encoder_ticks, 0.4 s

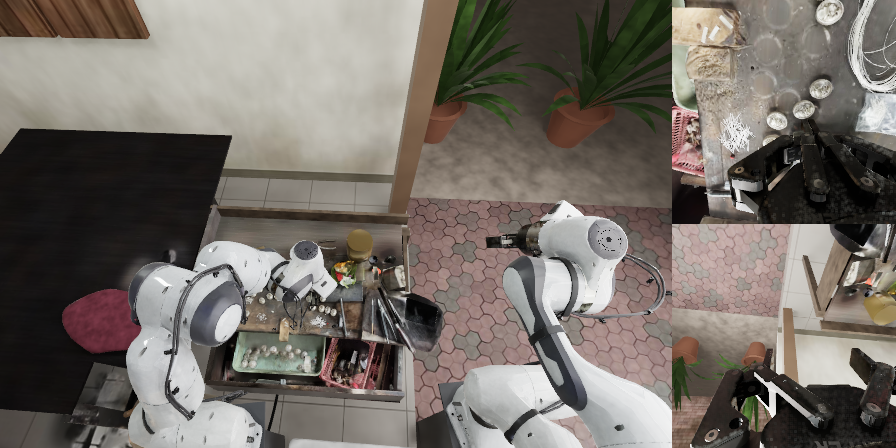R joints -5 -63 -6 -160 -1 126 -11, 349 -429 406, 49 1 -87, 0 100 1, 88. L joints -12 21 -20 -139 17 158 45, 399 95 14, 0 0 -100, 100 -7 0, 4. Camera -85 38 1240, 54 -3 -84, -9 -100 -2
1990,1329,1976,231,2037,3482,1925,88,1909,2289,1825,465,2246,3845,2557,4

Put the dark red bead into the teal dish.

1990,1329,1976,231,2037,3482,1925,88,1938,2241,1783,484,2199,3781,2620,0
